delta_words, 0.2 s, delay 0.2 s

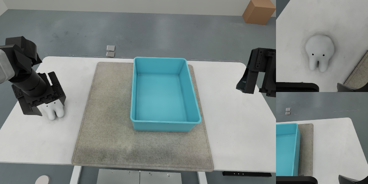R 316 320 261, 8 67 74, 99 1 -11, 73. L -290 462 280, -17 95 28, 84 0 54, 73. Camera 548, 1 79 61, 100 -2 0

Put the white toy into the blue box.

R right 0 L left 17 down 40 away 16 cw 2
